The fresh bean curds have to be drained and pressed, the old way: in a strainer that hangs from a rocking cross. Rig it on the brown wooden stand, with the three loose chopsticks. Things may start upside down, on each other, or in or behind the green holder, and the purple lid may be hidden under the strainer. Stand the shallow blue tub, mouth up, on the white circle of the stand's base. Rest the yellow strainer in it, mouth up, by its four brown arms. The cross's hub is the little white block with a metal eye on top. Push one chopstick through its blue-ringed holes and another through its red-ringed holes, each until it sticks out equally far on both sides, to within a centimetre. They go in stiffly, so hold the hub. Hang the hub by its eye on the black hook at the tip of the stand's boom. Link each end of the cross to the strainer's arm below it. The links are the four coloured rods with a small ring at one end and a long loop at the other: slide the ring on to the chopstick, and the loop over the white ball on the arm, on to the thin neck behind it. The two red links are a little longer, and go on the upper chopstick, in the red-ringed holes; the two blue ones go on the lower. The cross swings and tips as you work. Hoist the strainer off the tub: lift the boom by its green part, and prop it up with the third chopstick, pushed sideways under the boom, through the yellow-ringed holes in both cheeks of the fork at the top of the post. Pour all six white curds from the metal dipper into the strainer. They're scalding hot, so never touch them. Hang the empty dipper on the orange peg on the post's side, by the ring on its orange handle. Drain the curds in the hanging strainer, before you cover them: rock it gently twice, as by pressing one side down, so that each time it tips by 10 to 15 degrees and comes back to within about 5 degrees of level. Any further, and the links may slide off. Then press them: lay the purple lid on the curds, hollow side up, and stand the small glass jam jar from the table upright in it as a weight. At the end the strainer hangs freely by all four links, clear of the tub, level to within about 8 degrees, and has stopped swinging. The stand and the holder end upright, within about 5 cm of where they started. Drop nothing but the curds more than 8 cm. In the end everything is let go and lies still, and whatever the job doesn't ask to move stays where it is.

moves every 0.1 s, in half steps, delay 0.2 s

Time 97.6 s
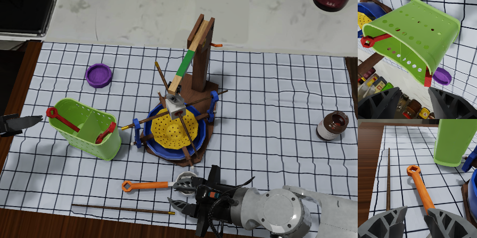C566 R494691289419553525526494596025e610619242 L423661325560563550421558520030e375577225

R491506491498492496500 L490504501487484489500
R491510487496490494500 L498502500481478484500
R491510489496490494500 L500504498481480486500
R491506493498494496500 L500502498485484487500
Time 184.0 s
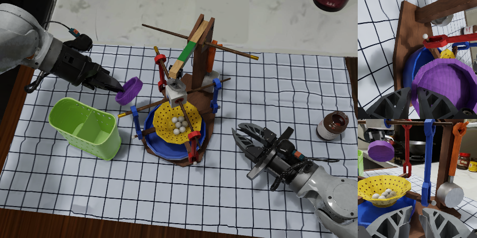C566 R533677325431512571571497570016e612620226 L466675348575565487559425468006e405587293

R547508488502536502506
R547510490500536502509 Le513490507
R545506490502534502506 Le515488507
R547506492502536502509 L494502501
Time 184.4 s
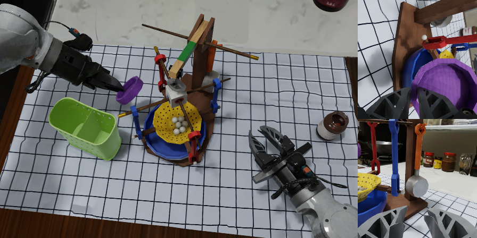C566 R545679324453510588588496547026e612618223 L466674348576564488558425469006e405586293

R545506492502536504506
R544506492504534504509
R545506492504536504506
R548506494502536504509
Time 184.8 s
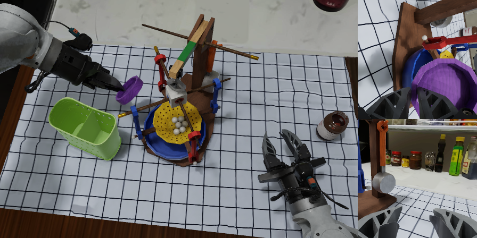C566 R556680323479507597598495522037e612620221 L466674348576564488558425469006e407585294

R546506494502536504506
R546504496504536504509e478542478
R548506496504536504506e474546476 Le510492505
R554508493504538504509 Le512492505
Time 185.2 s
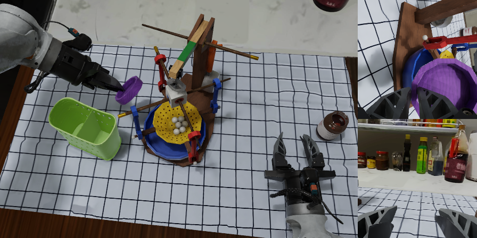C566 R567681322506504600600496494049e609626219 L466674348576564488558425469006e407585294

R552506496504538502506
R546506496502534502509
R538504499502528504506
R530500499504522502500
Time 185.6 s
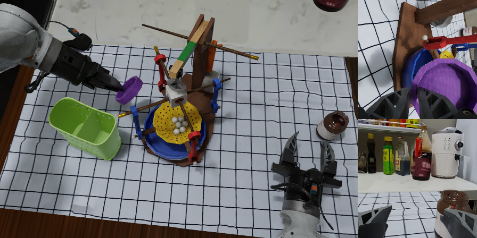C566 R578683321533502594594497467060e604634215 L466674348576564488558425469006e408584294

R516498501504512502500e479524484
R514500501502510502506e478524480
R522504496500514502506
R518502498502514502500
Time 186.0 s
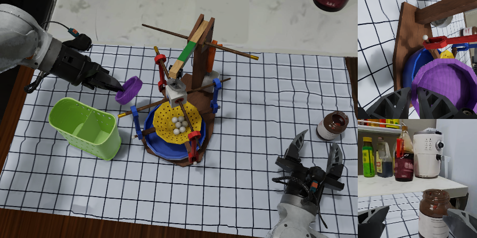C566 R583683321545500589589499455065e600640214 L466675348576564488558425469006e408584294

R514500499502510500500
R512500501502508500500
R514500501502508502500e476520480 Le510494505
R512498501502508502500e472524476 Le510494505
